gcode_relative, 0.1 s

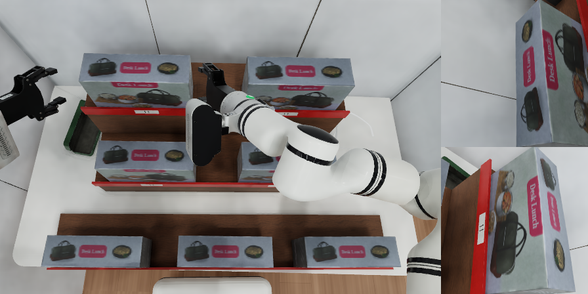R 500 27 405, 68 40 -62, 67 0 74, 58. L 495 337 399, 76 -41 -51, -56 0 -83, 59. Camera 161 13 955, 35 -3 -94, 0 -100 3

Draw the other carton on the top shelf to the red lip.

T1 G91 G1 X-6.9 Y0.9 Z11.8 A0.0 B0.0 C0.0 S59.4
T2 G91 G1 X-8.2 Y-0.5 Z11.0 A0.0 B0.0 C0.0 S59.4
